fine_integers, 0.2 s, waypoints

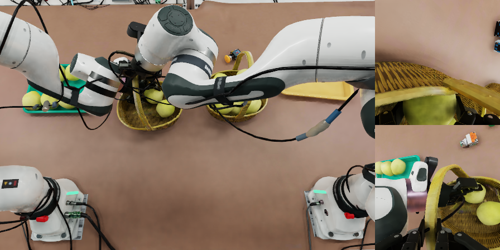R 363 199 278, 19 44 -88, 5 -90 -44, 20. L 420 172 43, 7 -63 -78, 47 -67 58, 73. Camera -53 20 938, 35 1 -94, -1 -100 -1
36292,19873,27754,-26710,-113,-2701,2037,41989,17229,4350,23859,6210,-1280,7318

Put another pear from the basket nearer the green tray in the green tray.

36129,19570,27143,-26896,-328,-2539,4,41914,17383,4288,23856,6206,-1311,3292
